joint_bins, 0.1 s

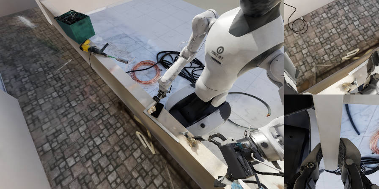R joints -88 -79 73 -77 -82 1 69, 248 -210 12, -1 0 -100, 27 -96 -1, 26. L joints 33 -33 -73 -101 21 6 -74, 556 335 645, 77 -24 -59, -29 -96 1, 120. Camera 742 273 1092, -26 -47 -84, -87 49 0

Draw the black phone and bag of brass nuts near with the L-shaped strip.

128 126 126 128 128 129 128 0 128 128 128 128 128 128 128 255
